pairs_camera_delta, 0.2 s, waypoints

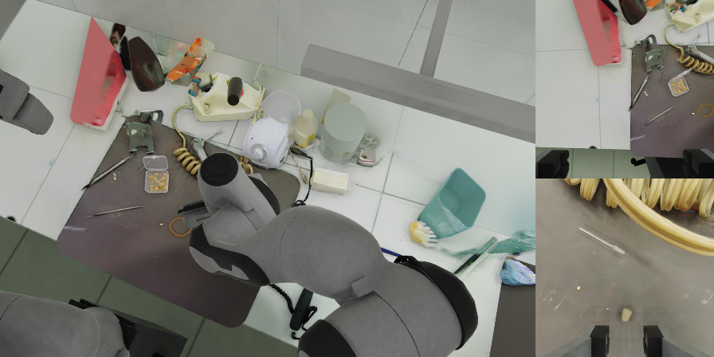R -90 85 1108, -1 36 93, 96 -26 11, 24. L -463 -107 864, 1 32 95, 93 33 -13, 78. Camera 1105, 0 -36 -93

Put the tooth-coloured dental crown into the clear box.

R: position x=-1 y=-1 z=+5 rotation rx=+0.0 ry=+2.5 rz=+6.5 grip=+2 | L: position x=+0 y=+0 z=+0
